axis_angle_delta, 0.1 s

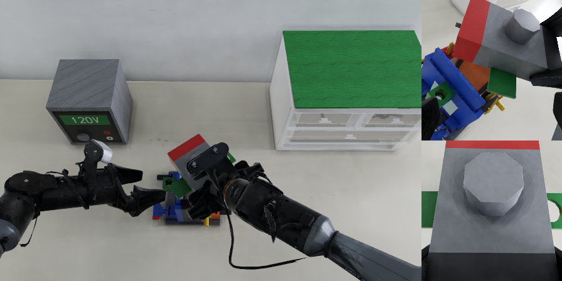R 279 -2 213, 48 28 -83, 57 -82 5, 84. L 272 135 228, 32 -80 -51, -63 -58 52, 99. Camera 4 4 865, 51 0 -86, 1 -100 0

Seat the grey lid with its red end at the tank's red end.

right position: 0.6 1.7 0.0; rotation: 0.13 -0.09 -0.99 11.1; gripper: 4.3
left position: 0.0 1.9 -0.9; rotation: -0.42 0.58 0.70 12.0; gripper: 9.9
